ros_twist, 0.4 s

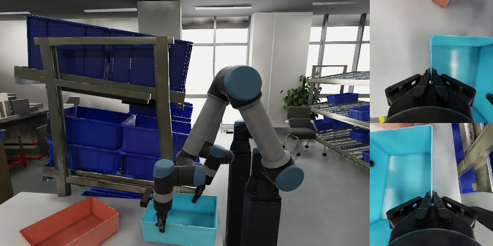R 330 294 100, 40 7 -91, -7 -99 -10, 3. L 457 515 102, 6 -11 -99, -7 -99 11, 3. Camera 304 1259 718, 8 -97 -22, -100 -8 0

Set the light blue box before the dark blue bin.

right_twist: {linear: {x: -0.005, y: -0.005, z: 0.057}, angular: {x: -0.01, y: 0.00, z: 0.02}}
right_gripper: {position: 0.000}
left_twist: {linear: {x: -0.009, y: -0.003, z: 0.059}, angular: {x: 0.00, y: 0.00, z: 0.02}}
left_gripper: {position: 0.000}
